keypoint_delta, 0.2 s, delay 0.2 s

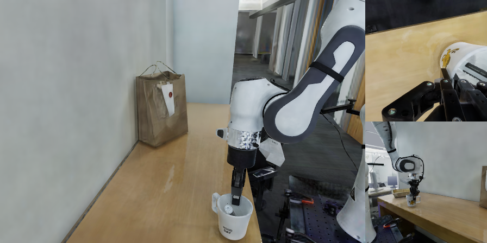R 162 448 538, -3 99 -13, -33 -13 -94, 7. Camera 529, 1 36 93, 100 -2 0

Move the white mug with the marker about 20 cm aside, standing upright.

R505478506494499497499501510
